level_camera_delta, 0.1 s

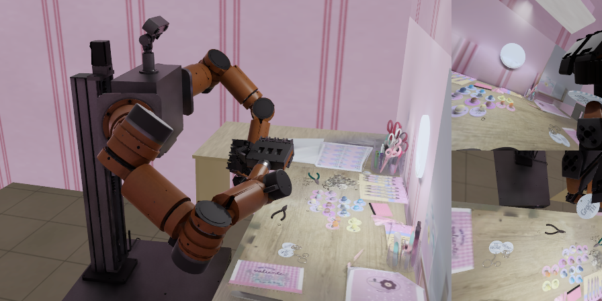R 129 641 1541, -8 92 39, -83 15 -53, 72, tips -96 -69 153, -118 -143 154, -95 -163 151, -37 -90 44, -19 -109 35. L 127 662 1576, 74 9 -67, -20 -91 -35, 0, tips -101 87 135, -84 94 133, -44 81 109, -37 91 42, -18 109 34. Base. Camera 856, 0 34 94, 100 0 0

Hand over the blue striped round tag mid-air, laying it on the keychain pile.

R500500501500500500499t500499499i500500500r500500500l500500500 L499499498500500500500t499500500i500500500m500500500r500500501l500500500 B500500500
